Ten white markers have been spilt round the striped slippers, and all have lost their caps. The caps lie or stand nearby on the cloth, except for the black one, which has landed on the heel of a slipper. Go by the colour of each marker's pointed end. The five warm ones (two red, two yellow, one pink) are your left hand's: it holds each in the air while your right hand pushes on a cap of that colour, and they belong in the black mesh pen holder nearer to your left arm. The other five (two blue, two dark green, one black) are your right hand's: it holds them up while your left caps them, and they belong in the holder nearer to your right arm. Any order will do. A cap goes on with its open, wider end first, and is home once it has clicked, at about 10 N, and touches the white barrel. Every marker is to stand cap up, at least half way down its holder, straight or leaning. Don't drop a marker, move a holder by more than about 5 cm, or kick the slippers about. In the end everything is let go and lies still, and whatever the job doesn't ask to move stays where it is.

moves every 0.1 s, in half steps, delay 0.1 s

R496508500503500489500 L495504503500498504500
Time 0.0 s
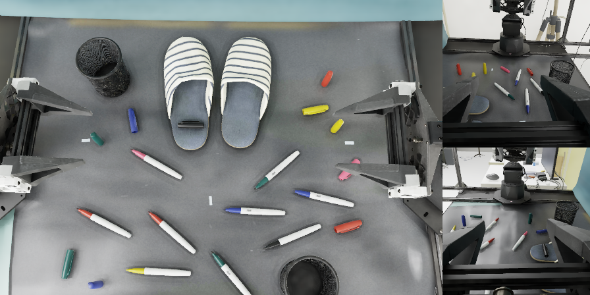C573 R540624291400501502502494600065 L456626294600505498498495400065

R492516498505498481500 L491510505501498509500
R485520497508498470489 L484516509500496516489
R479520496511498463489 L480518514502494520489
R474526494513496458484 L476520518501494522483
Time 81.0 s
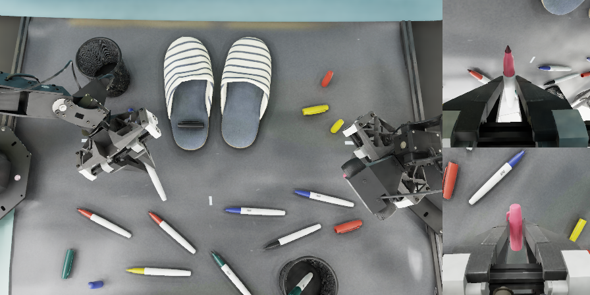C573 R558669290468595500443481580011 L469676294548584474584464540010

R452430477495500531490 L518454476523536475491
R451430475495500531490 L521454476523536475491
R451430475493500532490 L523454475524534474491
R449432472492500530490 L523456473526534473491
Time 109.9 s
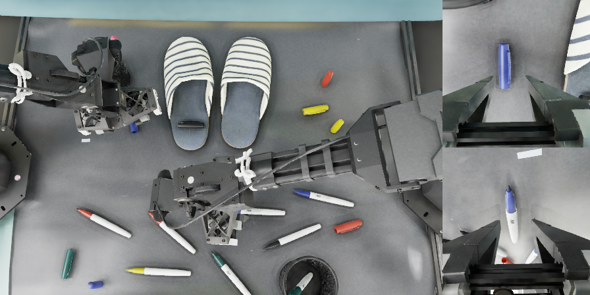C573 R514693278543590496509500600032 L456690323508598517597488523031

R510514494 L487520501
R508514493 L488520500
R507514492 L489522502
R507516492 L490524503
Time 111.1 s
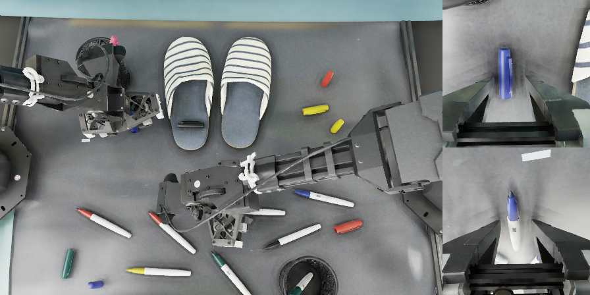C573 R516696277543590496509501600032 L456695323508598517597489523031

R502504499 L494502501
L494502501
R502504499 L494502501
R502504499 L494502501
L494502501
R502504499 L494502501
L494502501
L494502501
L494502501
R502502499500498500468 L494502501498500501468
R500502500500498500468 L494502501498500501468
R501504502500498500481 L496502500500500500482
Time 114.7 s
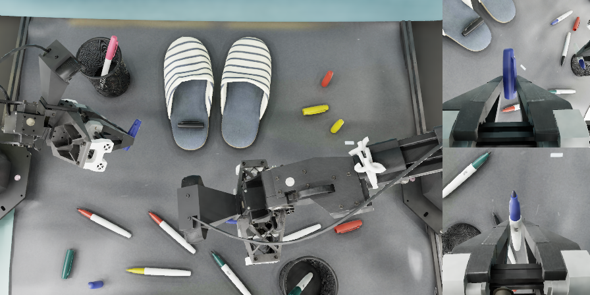C573 R512669268484598491490507599010 L466649298574567507553449432011

R484452484497494532491 L534444439517540469490
R486454483497492532491 L533446437517540469490
R484454484497492532491 L533446437516536468490
R481454483497492532491 L534448434515534466490
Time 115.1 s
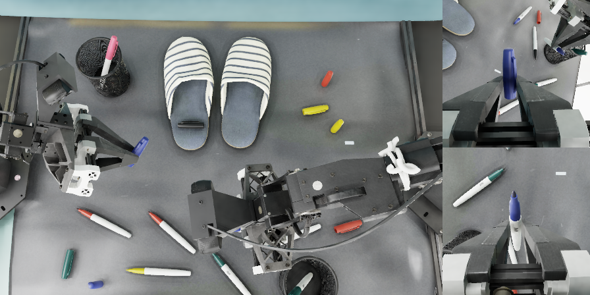C573 R511664265471595489486507599010 L470642290583556498531451419011

R481454483498494529491 L534448432517536465490
R482456480498494529491 L534452432518536467490
R479456480497494532491 L534454432518534467490
R479456480496494530491 L534454432518532464490
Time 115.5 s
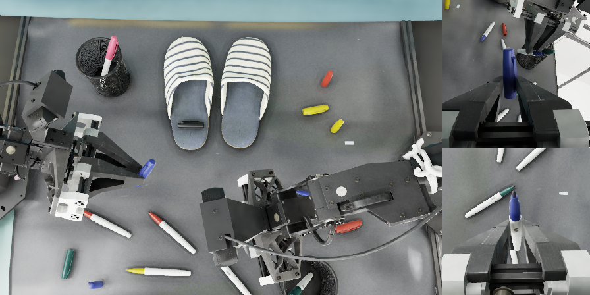C573 R508658261457589486480506598010 L475635281591540486505456410011

R477456481496494530491 L535452429517530462490
R475458480496494530491 L538452430514526460490
R475458480495494531491 L540450429513524458490
R474458478495494531491 L542448429512520456490
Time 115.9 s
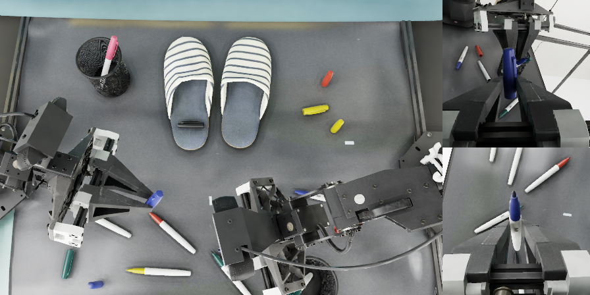C573 R505652256443580481475505597010 L480630269594522472479471407011

R473458481495494531491 L542446429513520455490
R471462482496494530491 L542448429512516454490
R472464484495496528491 L541454435512514456490
R478468490497498523491 L533462449506510466490
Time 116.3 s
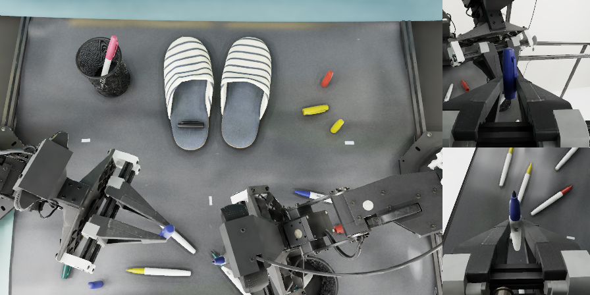C573 R501648253434572477471504596010 L486626260594505465466486407011

R479472491498498520491 L529466458505506469490
R481474495497498518491 L527468463504504470490
R481476495497500518491 L526470464504504470490
R482478497497500515491 L523470468502502476490
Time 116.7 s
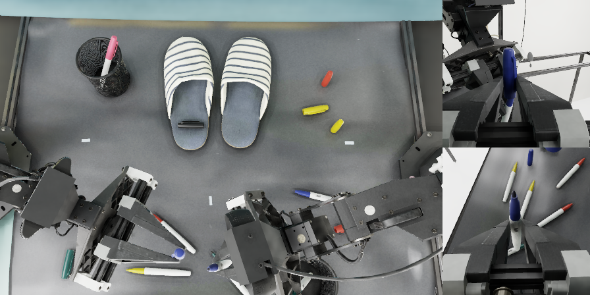C573 R498646250427564475469502595010 L490624254592491462461497408011

R486482499500500512491 L517474474501502481490
R487484501499500510491 L515476478500502484490
R487486501499500510491 L516478479501502481490
R487484501499500510491 L519480480501500481490
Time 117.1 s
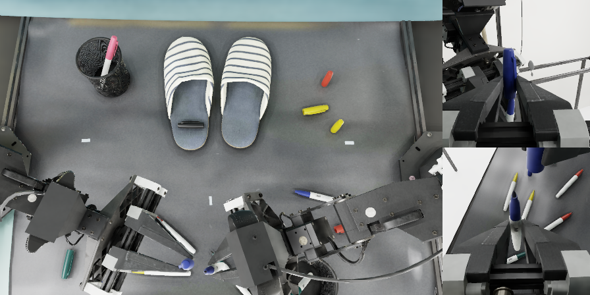C573 R497644250425560474468502595010 L492624252591486461461502408011

R484488500499500510491 L518480478501500481490
R487488501499500510491 L514480480500500484490
R489492502500500507491 L509480483497502488490
R490494503 L506478487497502490490
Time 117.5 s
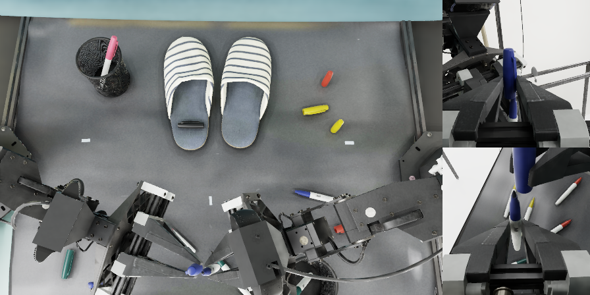C573 R496643249422557473468501595010 L494624250590481462462507408011

R492496502 L505476488498502492490
R493498504 L505478488498502492490
R492496502 L503476489496502493490
R494496501 L503478489497502495490
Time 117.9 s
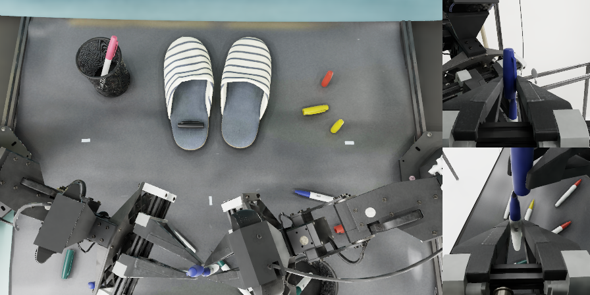C573 R496642249422556473468501595010 L495624250590480461462507408011

R495498503 L502484492
R495498503 L501488495
R497496502 L501492497
R496496500
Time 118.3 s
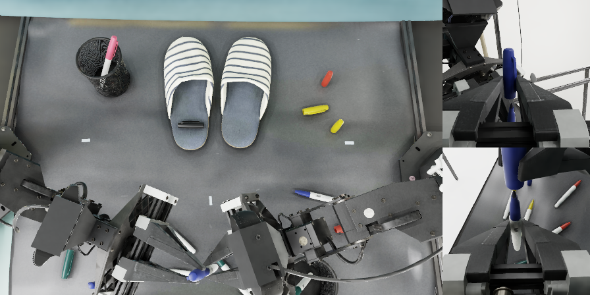C573 R495643249422556473468500595010 L495622249589478461461507408011

R498498501
R498496501
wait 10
L499502498
L496502498
L496502498
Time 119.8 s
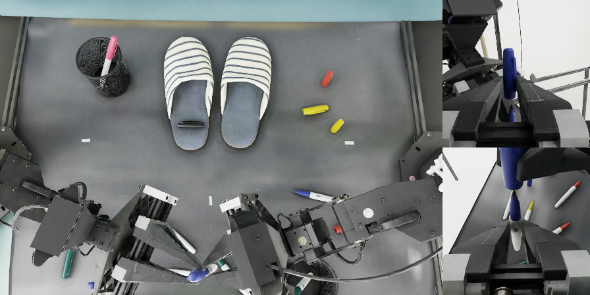C573 R495642249422556473468500595010 L495622249589478461462507408011

L497506499
L498508501
L498512501
L501514502
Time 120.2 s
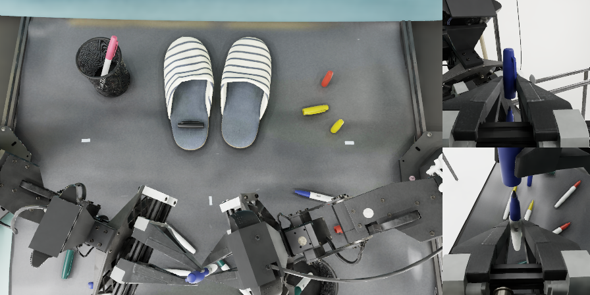C573 R495642249422556473468500595010 L495621248589477461461506408011

L501518502
L501522502
L501528502
L503534501
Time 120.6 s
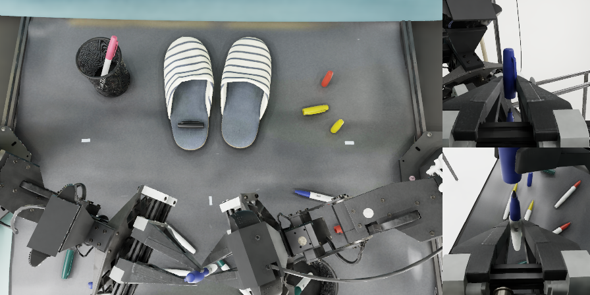C573 R495642249422556473468500595010 L495621248589475461461506408011

L504536502
L502542503
L502546503
L504550502
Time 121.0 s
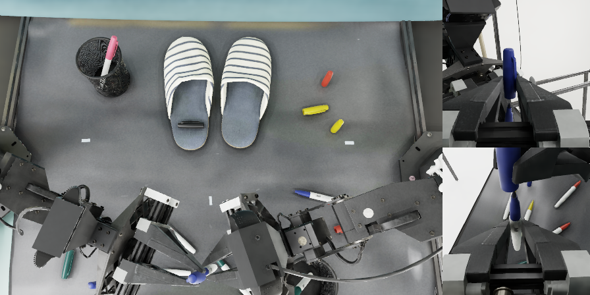C573 R495642249422556473468500595010 L495623248589475461461506408011

L505552504
R500498500 L506550506
R500496500 L504554507503498505490
R497494499 L504556507504498507490
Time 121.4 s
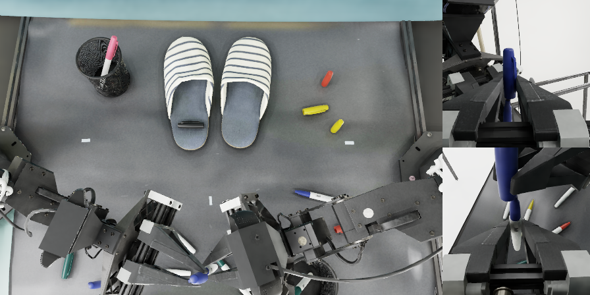C573 R495643249422556473468500595010 L495625248588472461461506408011

R497490499 L503560505506498510490
R496488500 L504564507505498513490
R496484500 L504568507505498513490
R495480499 L506572506506498515490
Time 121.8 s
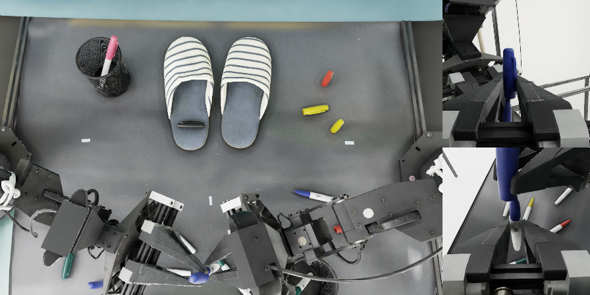C573 R496643249423558474468500595010 L496626248587470461462506408011

R494478497 L504566507506498515490
R491476496497500506491 L503566505507500517490
R491474496497500506491 L503564505507500517490
R491474496497500506491 L504562507507498517490
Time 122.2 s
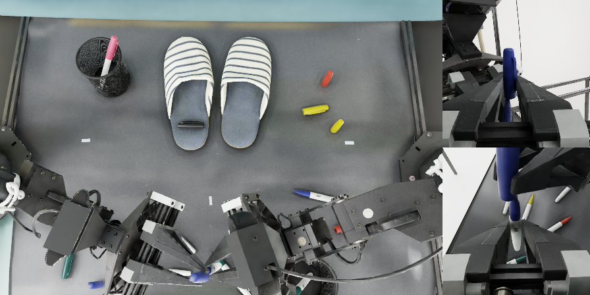C573 R496644249423559474468501595010 L496627248587469462462507408011

R492476498497500506491 L504562507507498517490
R491474496498500508491 L504562507507498517490
R490476499500500507491 L504564507507498517490
R492476498499500505491 L504562507507498517490
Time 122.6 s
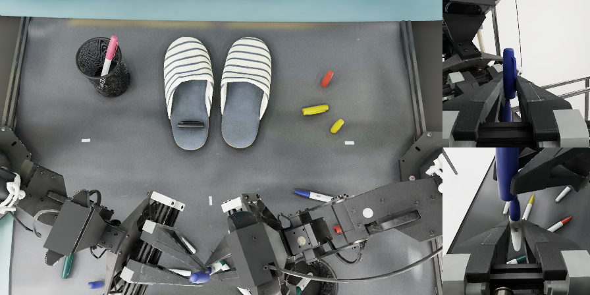C573 R496644249424559474468501595010 L496627248587468461461507408011

R492478498497500506491 L504566507508498518490
R493484500 L505566509508498518490
R496486500 L505570509507498519490
R496486500 L505570509507498519490
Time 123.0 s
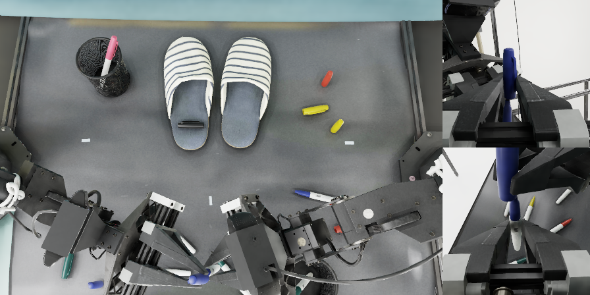C573 R496643249423558473468501595010 L495626248586467461461507408011

R496488500 L508570509508496521490
R497492502 L508572509508496521490
R498492501 L506574510509496520490
R499494503 L507576512509496523490
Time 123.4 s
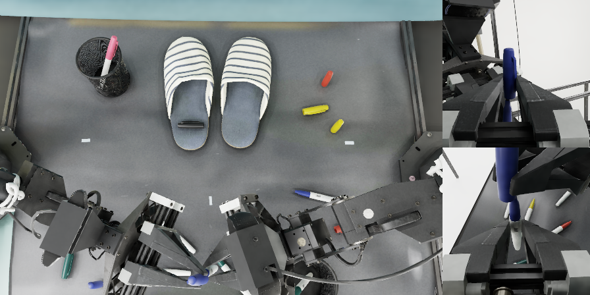C573 R495642249423557473468501595010 L495625247586466461461507408011

R499494503 L507576512509496523490
R499496503 L506576510509498523490
R499496503 L506576510509498523490
R499496503 L507578512510496522490
L507578512509496523490
L508576509509496523490
L507578512509496523490
L507578512509496523490
R500500500 L500500500500500500490
R500500500
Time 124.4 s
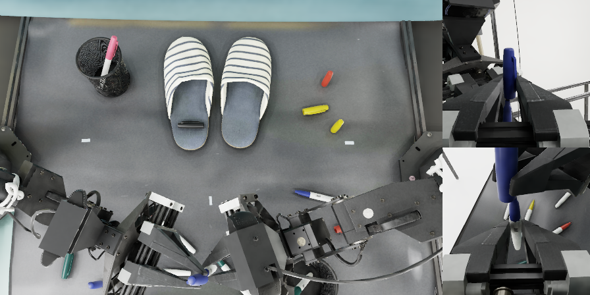C573 R495641249422556473468501595010 L495624247585465461461507408011

R503504501 L503514501
R509522499500500493491 L505534501503500510490
R511526498502500492491 L504540502504498511490
R511536496503498489491 L502534503505500509490
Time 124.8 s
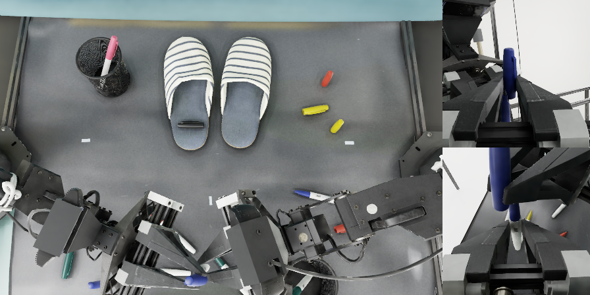C573 R493637249419552473469501595010 L495621247585463462461507408011

R511534496504498491491 L504536502505500509490
R510530494502498492491 L502530503504500507490
R506524494503498494491 L500522500503500505490
R502518496 L497516499
